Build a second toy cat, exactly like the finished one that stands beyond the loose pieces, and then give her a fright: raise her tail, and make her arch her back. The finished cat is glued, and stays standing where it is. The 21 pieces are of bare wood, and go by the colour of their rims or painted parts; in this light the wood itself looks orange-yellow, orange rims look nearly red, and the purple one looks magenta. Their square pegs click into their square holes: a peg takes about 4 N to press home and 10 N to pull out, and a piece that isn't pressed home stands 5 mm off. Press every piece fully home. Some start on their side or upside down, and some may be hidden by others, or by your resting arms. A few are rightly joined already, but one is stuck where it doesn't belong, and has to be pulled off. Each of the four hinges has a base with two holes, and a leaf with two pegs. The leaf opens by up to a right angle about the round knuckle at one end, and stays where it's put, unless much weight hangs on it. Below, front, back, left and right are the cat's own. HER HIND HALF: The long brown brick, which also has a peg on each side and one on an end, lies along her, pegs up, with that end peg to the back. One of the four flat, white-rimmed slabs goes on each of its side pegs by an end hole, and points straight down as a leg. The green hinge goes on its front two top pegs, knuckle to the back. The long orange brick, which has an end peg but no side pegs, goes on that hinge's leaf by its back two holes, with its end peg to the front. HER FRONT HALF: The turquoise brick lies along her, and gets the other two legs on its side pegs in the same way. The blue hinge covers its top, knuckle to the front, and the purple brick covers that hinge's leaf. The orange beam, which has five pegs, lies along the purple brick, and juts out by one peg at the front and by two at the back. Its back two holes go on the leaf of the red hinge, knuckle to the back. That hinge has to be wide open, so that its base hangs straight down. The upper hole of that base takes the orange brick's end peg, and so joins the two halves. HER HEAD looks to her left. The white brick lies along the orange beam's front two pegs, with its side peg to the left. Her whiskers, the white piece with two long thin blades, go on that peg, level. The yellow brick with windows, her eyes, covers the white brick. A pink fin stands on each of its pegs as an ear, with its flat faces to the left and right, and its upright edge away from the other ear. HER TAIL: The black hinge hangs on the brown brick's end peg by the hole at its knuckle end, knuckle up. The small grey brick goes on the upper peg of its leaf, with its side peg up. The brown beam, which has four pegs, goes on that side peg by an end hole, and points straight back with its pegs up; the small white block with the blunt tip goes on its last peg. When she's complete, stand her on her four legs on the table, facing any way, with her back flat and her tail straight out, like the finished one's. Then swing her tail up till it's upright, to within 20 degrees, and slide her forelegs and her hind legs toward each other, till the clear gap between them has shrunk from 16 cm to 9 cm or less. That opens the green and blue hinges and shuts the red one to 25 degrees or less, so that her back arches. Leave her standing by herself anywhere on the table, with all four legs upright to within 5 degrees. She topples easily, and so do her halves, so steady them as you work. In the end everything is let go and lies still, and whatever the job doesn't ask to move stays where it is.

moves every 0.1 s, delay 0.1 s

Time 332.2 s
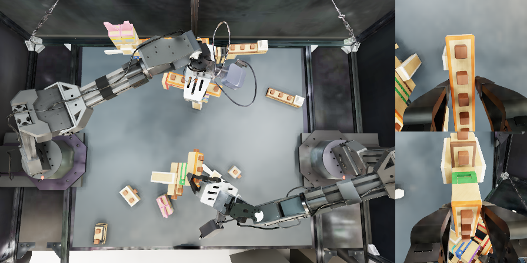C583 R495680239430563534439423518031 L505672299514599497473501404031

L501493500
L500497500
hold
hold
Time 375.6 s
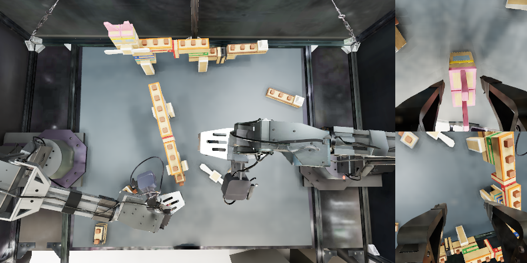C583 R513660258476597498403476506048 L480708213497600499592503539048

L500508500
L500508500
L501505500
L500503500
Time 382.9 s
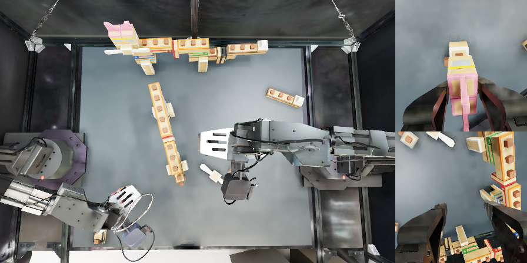C583 R513660258476597498403476506048 L445697215501600501424502435031

L502501499
hold
hold
L502499500
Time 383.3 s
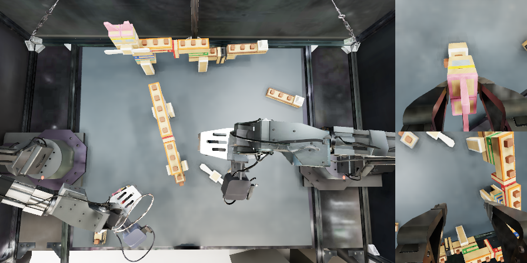C583 R513660258476597498403476506048 L445697215501600501424501435031

hold
L502500500
L502500501
L502502501
L502503500
L501504500
L500504500
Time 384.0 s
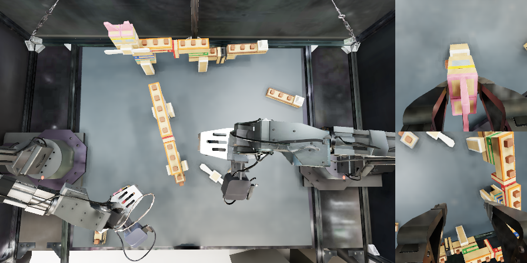C583 R513660258476597498403476506048 L446698215501600501424501435031

L499502500
L499502501
L498502501
L498502501
L498502501
L498501501
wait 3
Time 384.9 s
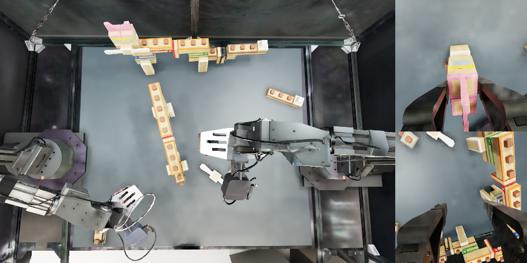C583 R513660258476597498403476506048 L446699215501600501424501435031

hold
L499501501
L498502501
L498504501
L500504500
L500504500
L500504500
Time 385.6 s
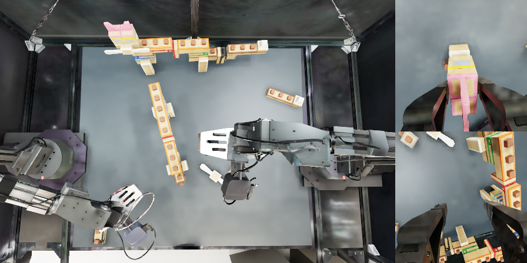C583 R513660258476597498403476506048 L445700215501600501424501435031

L500503500
L500502500
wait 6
L500503500
L500505500
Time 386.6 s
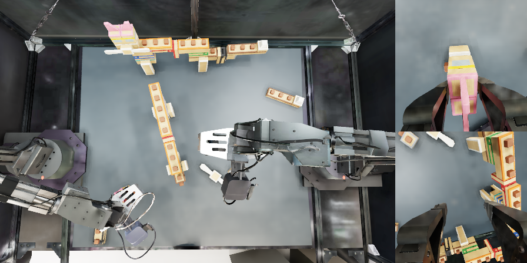C583 R513660258476597498403476506048 L445701215501600501424501435031

L500506500
L500506500
L500507500
L499508500
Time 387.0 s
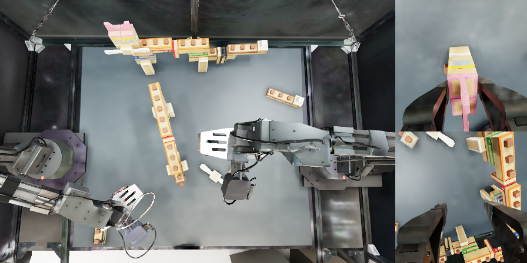C583 R513660258476597498403476506048 L445702215501600501424502435031

L500507500
L499504500
L500504500
L500504500
L499501501
L499499501
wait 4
R499506497501497499500
R496522490502489497500
R493543480504478495500
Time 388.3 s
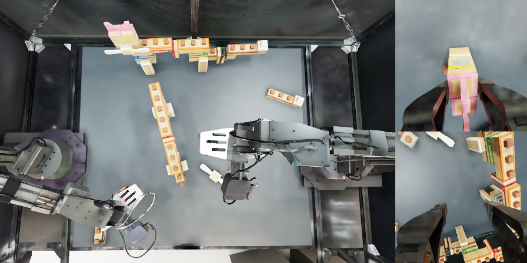C583 R512661257476597498403476503048 L445703215502600500424502435031

R493565468506468492500
R498579460506460490500
R505585457506457490500
R513584459506458490500
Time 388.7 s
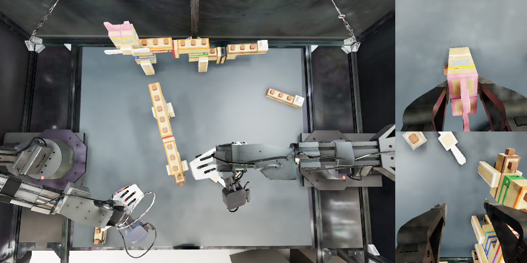C583 R510684246486599497408486463048 L445703215502600500424501435031

R519576463505461491500
R521562471504468492500
R518541482502479494500
R511520492501489496500
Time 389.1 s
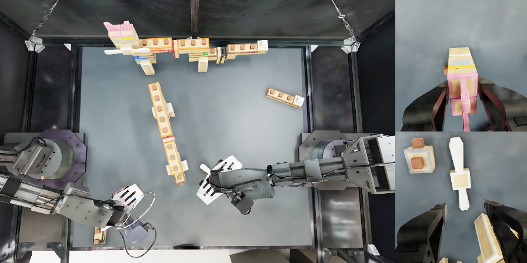C583 R516708233497600498432496427048 L445703215501600500424501435031

R507508498501496498500
R505504500
R505503500
R505502500
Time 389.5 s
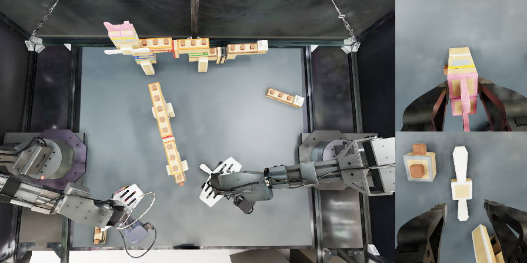C583 R517711232498600498436497423048 L445703215501600500424501435031

R505502500
R503501499
R502500499
hold
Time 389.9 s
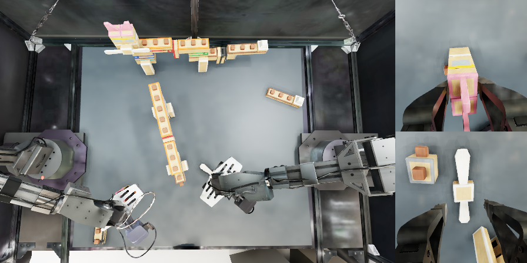C583 R518712232499600498437498423048 L445703215501600500424501435031

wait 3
R500503500
R500506500
R499507500
R500509500
R500509500
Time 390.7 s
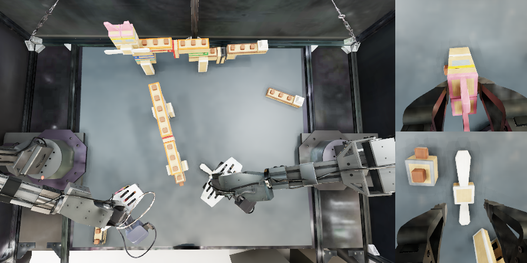C583 R518713232499600498437498422048 L445703215501600500424501435031

R500509500500499499500
R500507500
R500506500
R500507500
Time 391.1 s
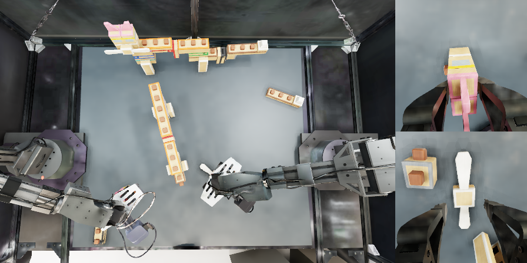C583 R518715232499600498437498422048 L445703215501600500424501435031

R500507500
R500507501
R500506501
R500506501
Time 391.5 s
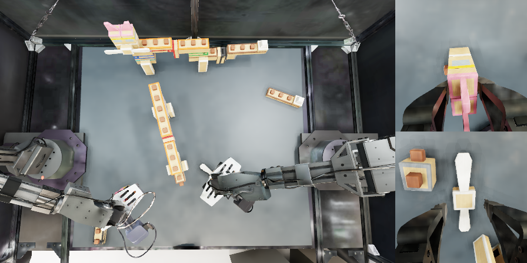C583 R518717232499600498437498422048 L445703215501600500424501435031

R500506501
R500507501
R500506501
R500507501
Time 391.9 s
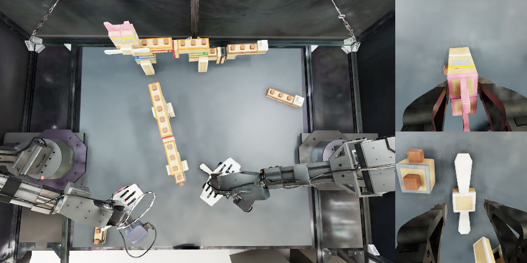C583 R518718232499600498437498422048 L445703215501600500424501435031

R501506501
R500506501
R500506501
R500506501
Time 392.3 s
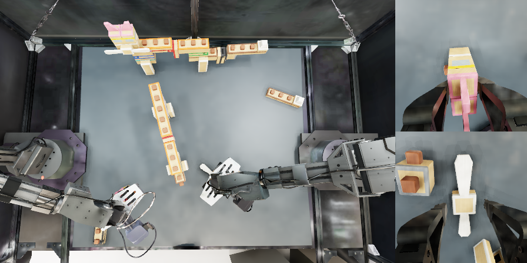C583 R518719232499600498438498422048 L445703215501600500424501435031

R501504501
R500503501
R500503501
R500503501
R500502501
hold
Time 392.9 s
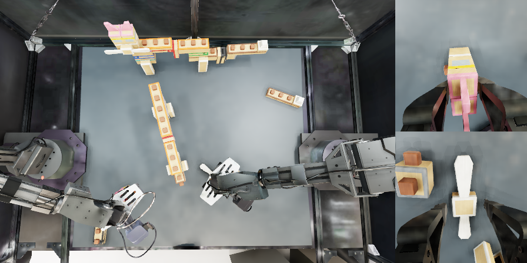C583 R518720232499600498438498422048 L445703215501600500424501435031

hold
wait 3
R500500501500500500460
R500500500500500500460
R500500500500500500465
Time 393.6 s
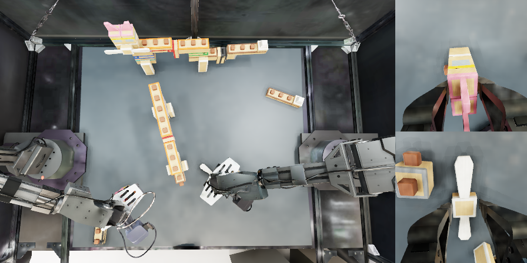C583 R519721232500600498438499422033 L445703215501600500424501435031

R500500500500500500470
R500500500500500500470
R500500500500500500470
R501494499499500501490 L500496500502501499490
R501488499498501502490 L501491499503502498490
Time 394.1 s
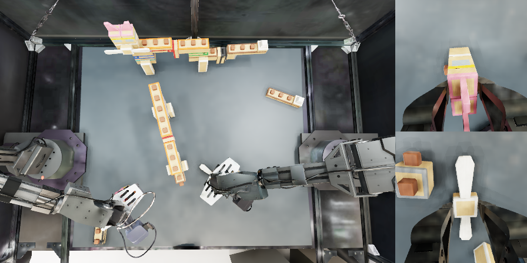C583 R519721232500600498438499422030 L445703216501600501424502435031

R500483498497501503490 L503488499503502498490
R499479498496501504490 L506486496503503496490
R499477498496501505490 L509483495502503495490
R499477498495502505490 L510483494502504494490
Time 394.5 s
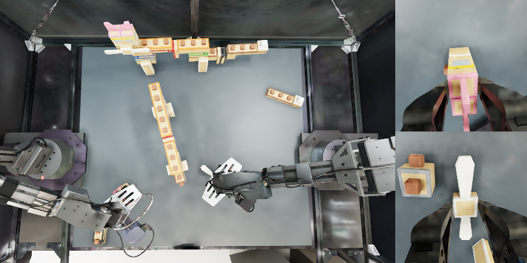C583 R519717231498600495438495422030 L444701217501600506422505437031

R500478497495502505490 L511484494503504493490
R500478497494502506490 L513484493504504492490
R500477497494502507490 L513484492505505492490
R499482498495502506490 L511486493503504493490
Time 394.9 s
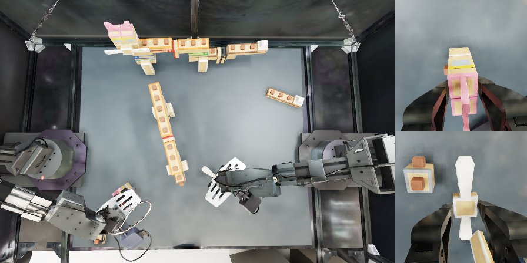C583 R520711229493599490438488423030 L445698216506599512420512442031

R500483498495502506490 L512487493503504492490
R500481497494502507490 L514486492504505491490
R500478496493503508490 L514485490505506490490
R500483498494503506490 L512488490503505492490
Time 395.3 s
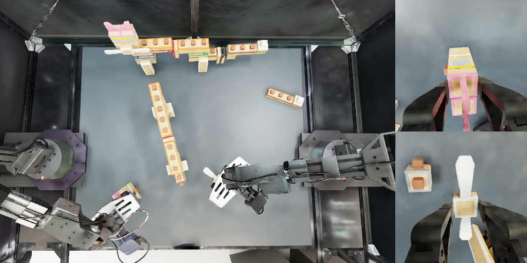C583 R520707228488598485438480424030 L446697216512598518418519446031

R500484497494503507490 L514486489503506491490
R500482497493503508490 L516485487504506489490
R499481497493503509490 L516485486505507488490
R499483498494503508490 L516485484504507488490
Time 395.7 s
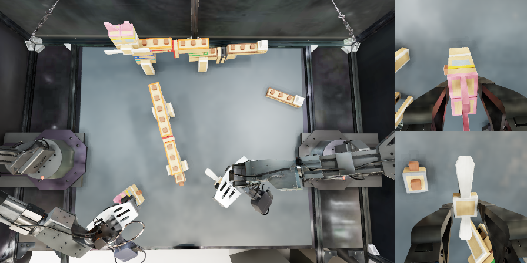C583 R521701227479595477438469428030 L448694214523594524417531455031

R499486498495503507490 L516485484504507488490
R499487498495503507490 L516484483504507488490
R498489499496503506490 L514487486503506490490
R498491499496503505490 L513487485502505491490
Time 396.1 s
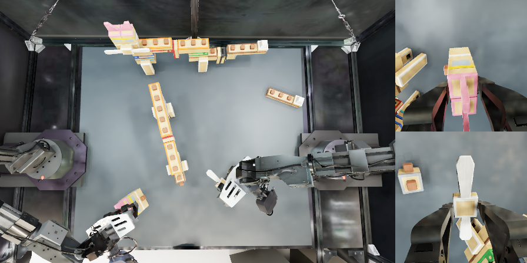C583 R521697226472592473439461431030 L451692211535590527417543464031

R498493499497503505490 L514485483501505490490
R497494499497503505490 L514484481501506489490
R497494499497503504490 L513485481502506489490
R497495499497502504490 L514485481501505489490
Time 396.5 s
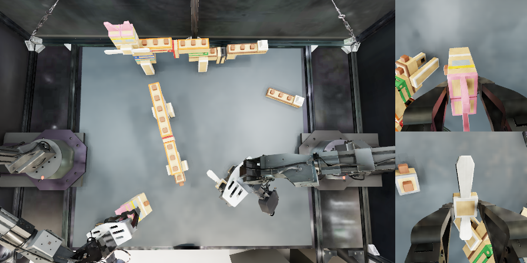C583 R521696225467590470440456433030 L454690208545585528420552471031

R497496499497502504490 L514485481501505490490
R496497500498503504490 L514484481501505490490
R497498500498503503490 L514484481500504490490
R497497500498502502490 L511487485499503492490
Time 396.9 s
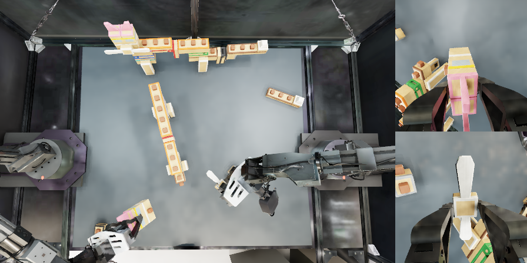C583 R520696225464588469441453435030 L456688204553580528423559477031

R497496500 L512487485499502492490
R498496500 L514487484500502491490
R498496501 L516486482500502491490
R498496501 L517485482500502491490
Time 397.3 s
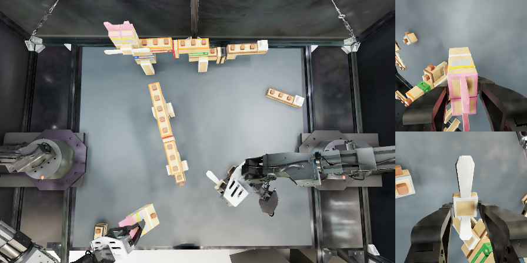C583 R520696224463587468441451436030 L459686201561575528427566481031

R498497500 L519486484500501491490
R499498500 L520488486499500491490
L520489488499499492490
L521489488500499492490
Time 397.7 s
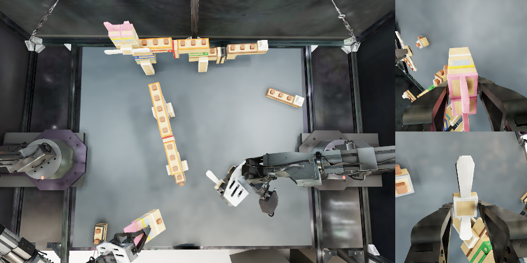C583 R519695225462587468441450437030 L464684198566569529432572483031

L517489490499499493490
L517491493499498494490
L520492495499497494490
L523493497499496494490
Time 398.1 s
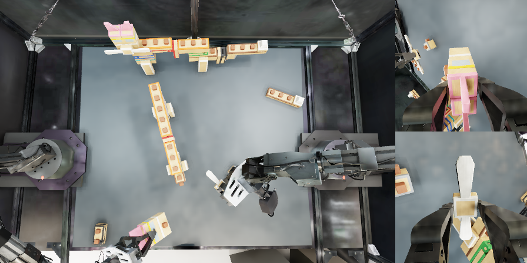C583 R519695225462587468441450437030 L468684195569566531436575484031

L523493498499495494490
L524493498499495494490
L519492497499496495490
L519493499499497495490
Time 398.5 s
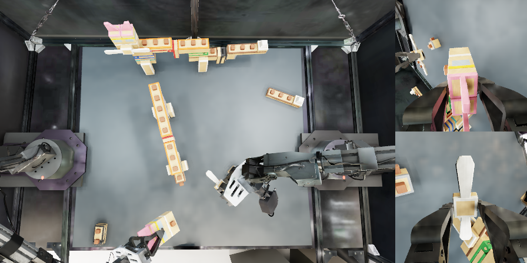C583 R519695225462587468441450437030 L473685196570563535439577482031

L520493500499496495490
L522494502499495495490
L522495502499495495490
L522494502499495494490
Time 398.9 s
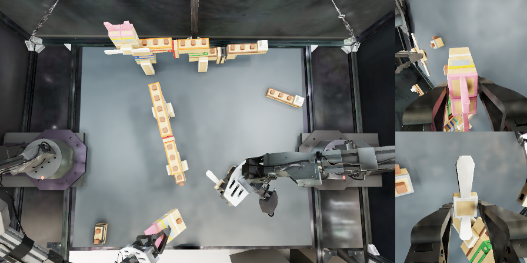C583 R519695225462587468441450437030 L479687197569561539441579481031

L522494501499495494490
L518493500499496495490
L518493502499496495490
L519494503498496495490
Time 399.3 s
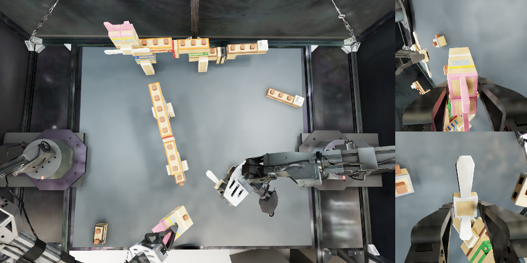C583 R519695225462587468441450437030 L484689198568559543444580479031

L520495505498495495490
L521495506499495495490
L521495504499496495490
L521495505499495495490
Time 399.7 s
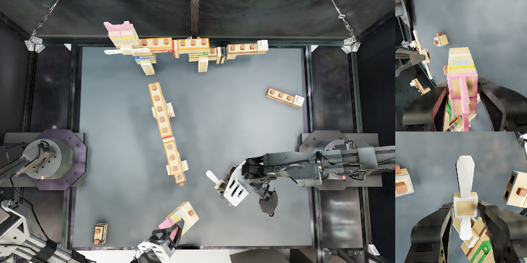C583 R519695225462587468441450437030 L488691201567557547446581478031

L518494504499496495490
L518494504499496495490
L518494505499496495490
L519495506499495494490
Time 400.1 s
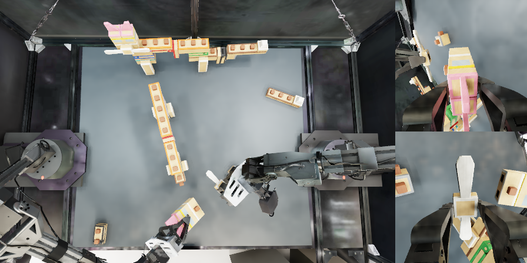C583 R519695225462587468441450437030 L493693203566556551448582477031

L520495507499495494490
L520495507499495495490
L520494507499495495490
L519494507499496494490
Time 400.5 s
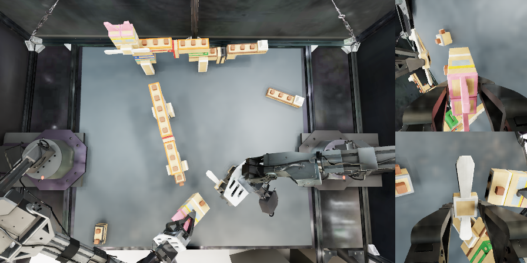C583 R519695225462587468441450437030 L497696206564554555451583475031

L518494507499496494490
L517494506500496495490
L516493506499496495490
L515492505499497495490
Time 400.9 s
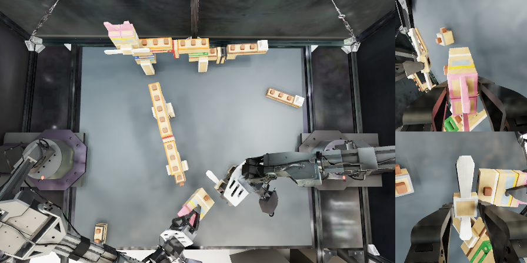C583 R519695225462587468441450437030 L501698209562553558453584474031

L514492505499497495490
L514492503499498495490
L512490501499498495490
L511490501498498495490
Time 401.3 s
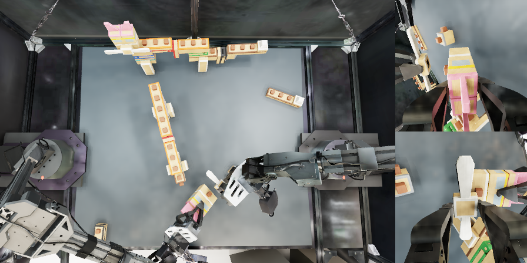C583 R519695225462587468441450437031 L503700211560551561454585474031

L511490501498498495490
L511489502499498494490
L511490503499498495490
L511490502499498495490
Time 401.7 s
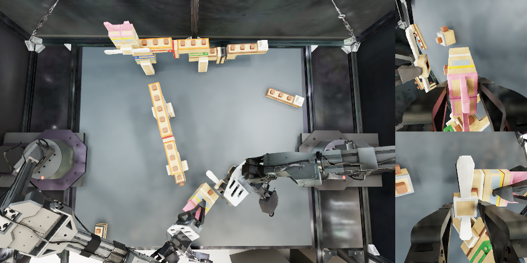C583 R519695225462587468441450437031 L505701213560551562455585473031

L511490502499498495490
L510489501499499495490
L509489501498499495490
L510488500498499495490
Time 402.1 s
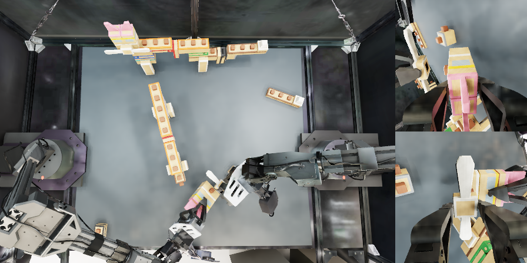C583 R519695225462587468441450437031 L506702214559550563456586474031

L510489500498499495490
L510489501499499495490
L510489500499499495490
L510489500498498495490
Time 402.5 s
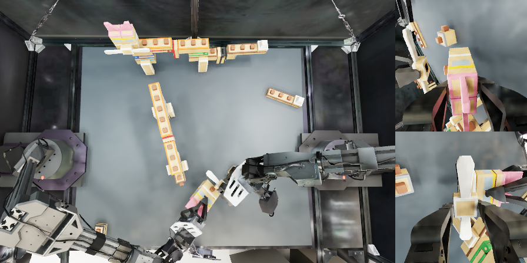C583 R519695225462587468441450437031 L507702215559550564456586473031

L510489501498498495490
L509488501498498495490
L509489501499498495490
L509488500499499495490
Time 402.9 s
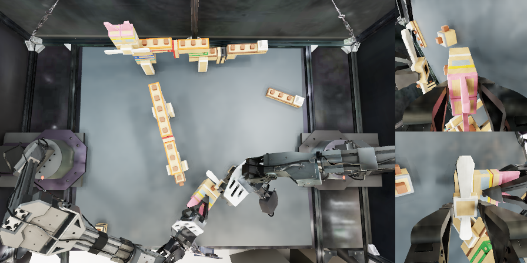C583 R519695225462587468441450437031 L507703215558549564457586473031

L509489499498499496490
L508487498498500495490
L508487498498500495490
L507487498498500496490
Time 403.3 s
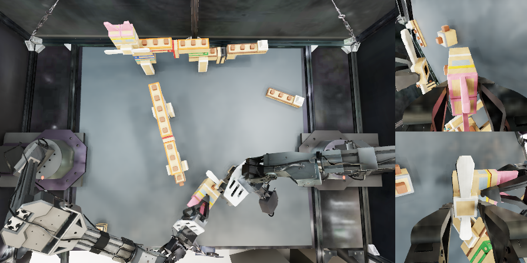C583 R519695225462587468441450437031 L508703216558549565457586473031

L507487499498500496490
L506489498499500496490
L505490499499499497490
L502492499
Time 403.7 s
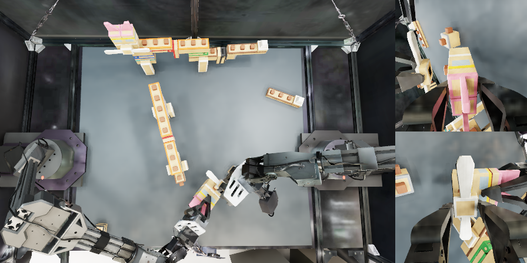C583 R519695225462587468441450437031 L509702216559548565459587472031

L501495500
L500496500
L500497500
L500497500
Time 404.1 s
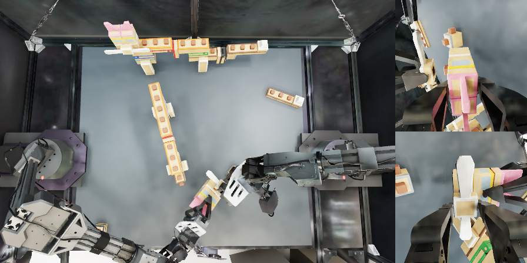C583 R519695225462587468441450437031 L510701215559548565460587472031

L500498500
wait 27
R499500500
R497500500
R497501499
R497503499
R496503499
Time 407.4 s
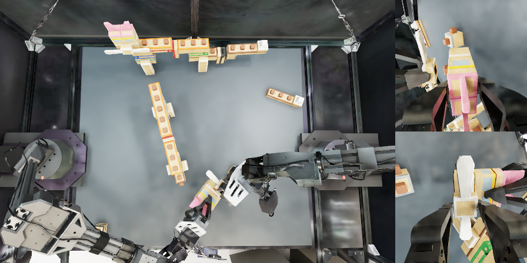C583 R519695225462587468440450437031 L510700215559548565461587471031

R497502498
R497502498
R497503498
R497504498
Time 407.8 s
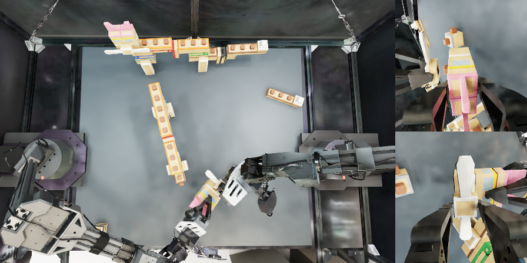C583 R519696225461587468440450437031 L510700215559548565461587471031

R497503497
R498502498
R499501497
R499501498
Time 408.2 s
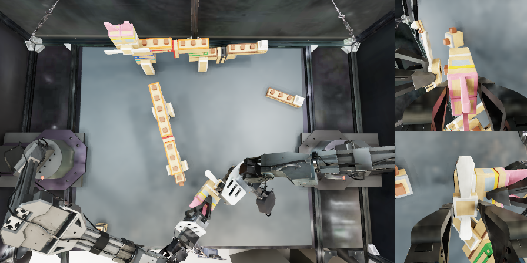C583 R518697225461587468440450438031 L510700215559548565461587471031

R499501498
R499500497
R499500498
R499500498
R498499499
